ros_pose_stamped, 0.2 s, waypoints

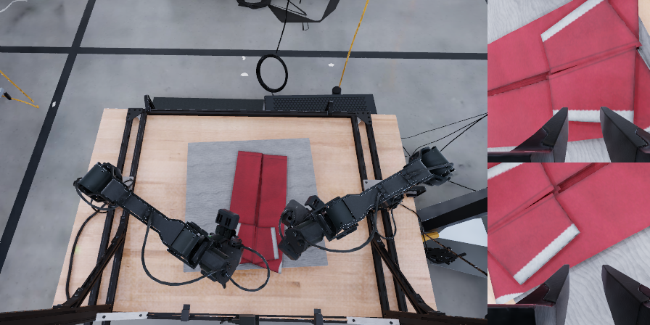R -124 -127 156, 12 39 -91, 82 -56 -14, 24. L -165 41 159, 24 -50 -83, -87 27 -42, 23. Camera -296 7 1038, 40 1 -92, 2 -100 0
right_pose: {position: {x: -0.1238, y: -0.1270, z: 0.1556}, orientation: {x: -0.872, y: -0.443, z: -0.144, w: 0.152}}
right_gripper: {position: 0.0237}
left_pose: {position: {x: -0.1647, y: 0.0412, z: 0.1587}, orientation: {x: 0.529, y: -0.797, z: 0.289, w: 0.041}}
left_gripper: {position: 0.0234}

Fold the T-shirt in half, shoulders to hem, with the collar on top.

right_pose: {position: {x: -0.1567, y: -0.1256, z: 0.1451}, orientation: {x: -0.817, y: -0.507, z: -0.198, w: 0.192}}
right_gripper: {position: 0.0240}
left_pose: {position: {x: -0.1872, y: 0.0347, z: 0.1485}, orientation: {x: 0.628, y: -0.708, z: 0.304, w: 0.109}}
left_gripper: {position: 0.0235}
